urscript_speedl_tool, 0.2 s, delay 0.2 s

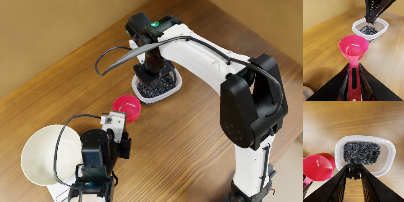R -2 633 371, -9 99 11, 84 1 54, 21. L -94 661 226, 17 56 81, 98 0 -20, 19. Camera 745, 0 90 43, 100 0 0

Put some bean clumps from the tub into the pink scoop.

speedl(in_tool([-0.001, 0.001, 0.003, 0.00, 0.00, 0.00]), a=5) # right
rq_move(204) # right
speedl(in_tool([0.000, 0.000, 0.000, 0.00, 0.00, 0.00]), a=5) # left
rq_move(255) # left
